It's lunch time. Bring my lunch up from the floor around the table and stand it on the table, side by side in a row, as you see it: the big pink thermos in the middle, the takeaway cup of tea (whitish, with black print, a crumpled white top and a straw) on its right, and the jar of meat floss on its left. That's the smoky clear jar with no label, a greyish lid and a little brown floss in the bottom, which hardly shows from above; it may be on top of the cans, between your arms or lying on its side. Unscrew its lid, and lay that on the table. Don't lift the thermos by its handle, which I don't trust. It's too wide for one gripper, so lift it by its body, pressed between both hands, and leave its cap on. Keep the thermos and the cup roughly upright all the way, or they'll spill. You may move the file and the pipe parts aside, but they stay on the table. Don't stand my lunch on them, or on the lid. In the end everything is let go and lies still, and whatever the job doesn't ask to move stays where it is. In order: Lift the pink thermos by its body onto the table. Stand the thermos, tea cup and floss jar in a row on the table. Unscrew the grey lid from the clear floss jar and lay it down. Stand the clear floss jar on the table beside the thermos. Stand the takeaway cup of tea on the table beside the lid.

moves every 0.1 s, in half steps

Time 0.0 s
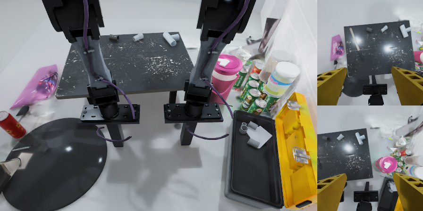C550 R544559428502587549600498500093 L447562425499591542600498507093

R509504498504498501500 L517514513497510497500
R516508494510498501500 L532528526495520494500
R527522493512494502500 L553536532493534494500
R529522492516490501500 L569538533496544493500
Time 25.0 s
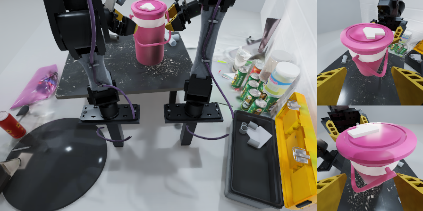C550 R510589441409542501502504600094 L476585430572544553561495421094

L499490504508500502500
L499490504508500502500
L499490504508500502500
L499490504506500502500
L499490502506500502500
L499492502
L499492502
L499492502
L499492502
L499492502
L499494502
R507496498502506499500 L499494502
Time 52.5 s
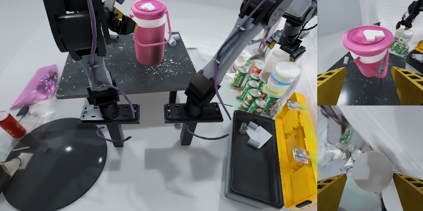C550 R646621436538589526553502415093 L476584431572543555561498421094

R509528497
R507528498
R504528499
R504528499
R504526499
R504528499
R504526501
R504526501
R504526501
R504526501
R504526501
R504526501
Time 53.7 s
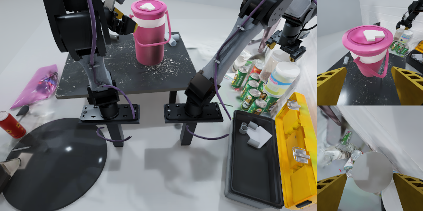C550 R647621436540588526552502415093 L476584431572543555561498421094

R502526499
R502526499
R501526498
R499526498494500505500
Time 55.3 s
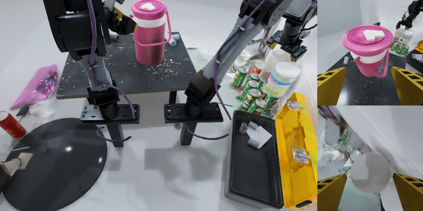C550 R647621435540589524552500415093 L476584431572543555561498421094

R501482496498500501500
R506480495496502499500
R509480498
R510482501
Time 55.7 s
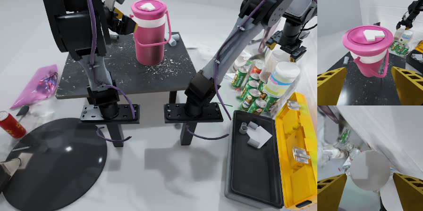C550 R646621435539589523552500414093 L476584431572543555561498421094

R512486502500502494500
R512490503
R512490503
R512490503
R512490503
R509490505
R509490505
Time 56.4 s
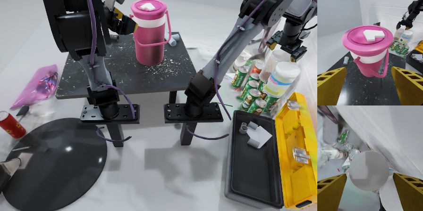C550 R647621434539589522551499414093 L476584431572543555561498421094

R509490505
R508490507
R507490506
R507490506
R507490506
R507490506
R507490506
R507490506
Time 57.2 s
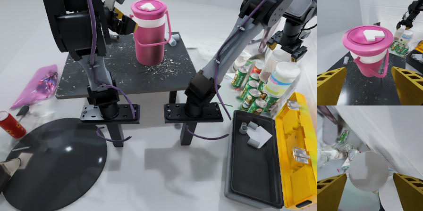C550 R647620434540589522551498414093 L476584431572543555561498421094

R505490506
R505490506
R505490506
R505490506
R505490506
R505490506
R505492506
R505492506
R503496503
R501496502
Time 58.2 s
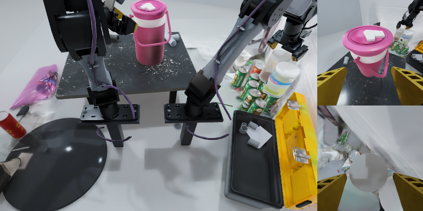C550 R648620435541588522551498414093 L476584431572543555561498421094

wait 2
R496498507506496502500
R492498514507494504500
R492498514507496504500
R493500510507496504500
R496500507503498503500
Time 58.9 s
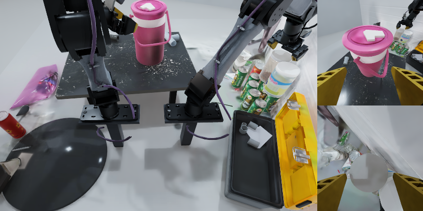C550 R648619435541588523551499414093 L476584431572543555561498421094

R498500501502498501500
R496506501499498502500
R492510500
R492516500
R492522500
R492530500501498502500
R488536497
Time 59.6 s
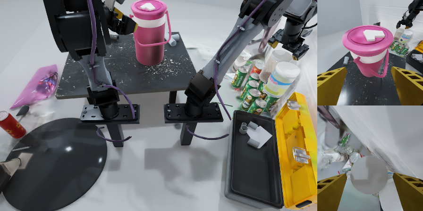C550 R649619436543587524551499414093 L476584431572543555561498421094

R485542494
R485538494501498504500
R487532496
R487528496
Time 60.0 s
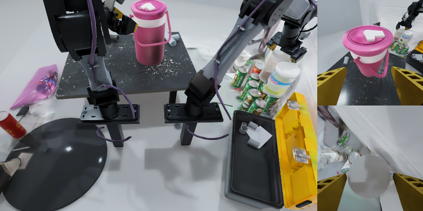C550 R648622435543587524551499414093 L476584431572543555561498421094

R490516497
R492512498501498504500
R490514497
R490514497
R490514497
R490514497
R490514497
R490514497
R491514495
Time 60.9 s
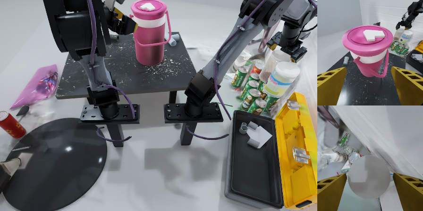C550 R648622436543587525551499414093 L476584431572543555561498421094

R491514495
R492510498
R496506499
R496506499
R496506499
R496506499
R496506499
R497506497
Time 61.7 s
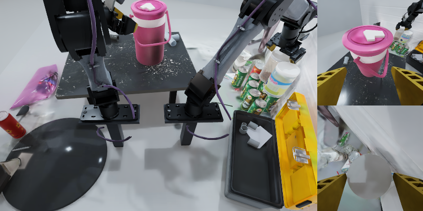C550 R648623436542587525552500414093 L476584431572543555561498421094

R496506499
R496504499
hold
hold
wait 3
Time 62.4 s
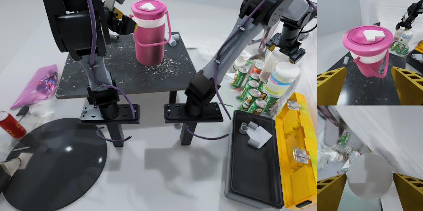C550 R648623436542587525552500414093 L476584431572543555561498421094

hold
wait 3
R495506496 L498500499
R493510496 L498500501501502502500
R495508496
